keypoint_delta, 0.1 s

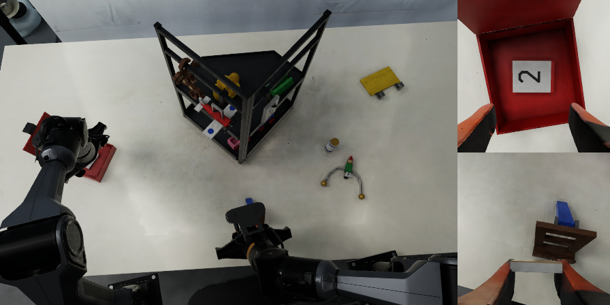R 37 781 61, -16 92 35, 96 6 27, 39. L -370 804 254, -22 97 12, 48 0 87, 68. Camera 874, -1 95 31, 100 1 0

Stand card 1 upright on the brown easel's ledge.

R505509504521504507511499497 L500500500502500504498500496
